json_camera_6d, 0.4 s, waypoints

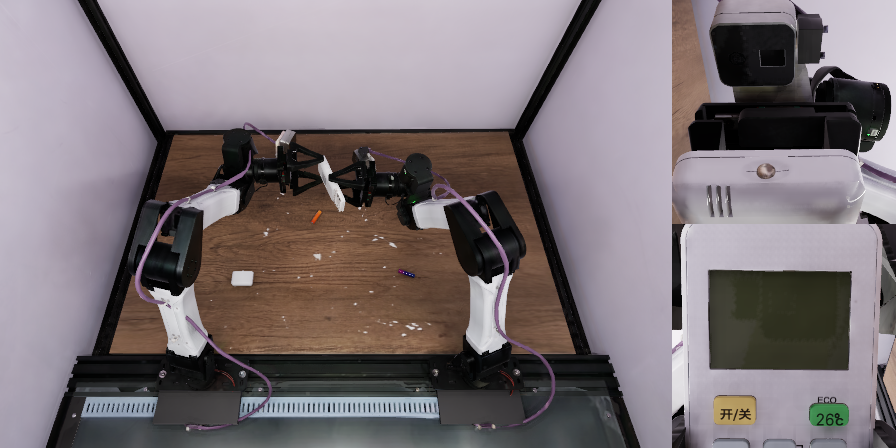R -4 -90 900, -100 1 -8, -7 44 89, 54. L -42 -124 908, 100 -2 7, 5 -43 -90, 80. Camera 946, -1 -52 -85
{"right": {"position": [-0.004, -0.090, 0.900], "rotation": [-0.040, -0.896, 0.443, -0.066, 0.444, 0.893], "gripper": 0.054}, "left": {"position": [-0.042, -0.124, 0.908], "rotation": [-0.053, -0.901, 0.431, 0.054, -0.433, -0.900], "gripper": 0.080}}

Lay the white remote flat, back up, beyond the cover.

{"right": {"position": [-0.004, -0.090, 0.901], "rotation": [-0.041, -0.899, 0.435, -0.068, 0.437, 0.897], "gripper": 0.012}, "left": {"position": [-0.037, -0.127, 0.914], "rotation": [-0.088, -0.895, 0.438, 0.061, -0.443, -0.894], "gripper": 0.080}}
